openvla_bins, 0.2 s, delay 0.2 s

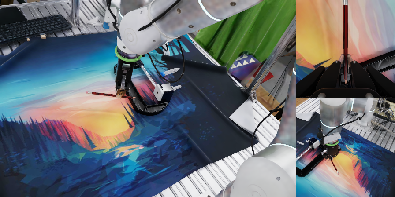R -105 -16 1032, -22 66 71, -3 -74 68, 6. Camera 815, 22 -66 -71

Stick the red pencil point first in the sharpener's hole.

140 130 130 134 111 110 0
